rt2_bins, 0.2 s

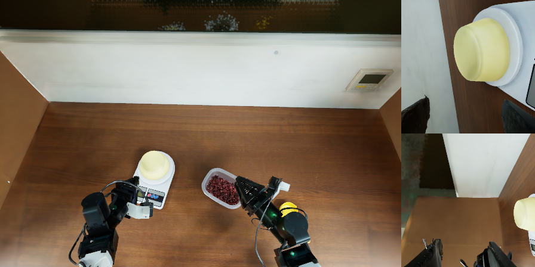R 297 -83 258, 75 66 0, -1 2 -100, 30. L 306 254 151, 83 -24 -50, -48 13 -87, 61. Camera 67 19 941, 50 2 -87, 4 -100 0

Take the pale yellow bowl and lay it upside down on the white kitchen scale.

0 128 128 128 128 128 128 174 128 128 128 128 128 128 93
